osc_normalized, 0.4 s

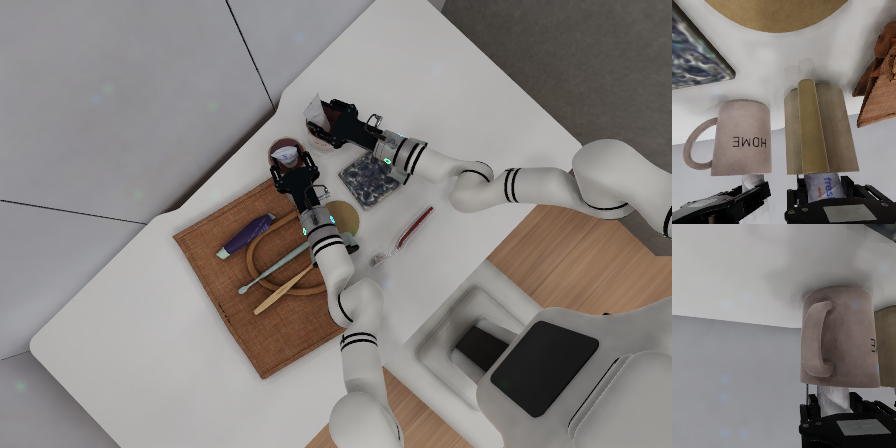R 579 -92 119, 94 25 -23, -27 96 -8, 41. L 568 13 116, 87 -36 -34, 38 92 0, 44. Camera 369 82 916, 5 -5 -100, -73 -69 0

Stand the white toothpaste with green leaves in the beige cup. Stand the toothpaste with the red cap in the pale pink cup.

[-0.002, -0.004, 0.005, 0.009, -0.010, 0.000, -0.71, 0.001, -0.007, 0.007, 0.001, -0.016, -0.005, -0.04]
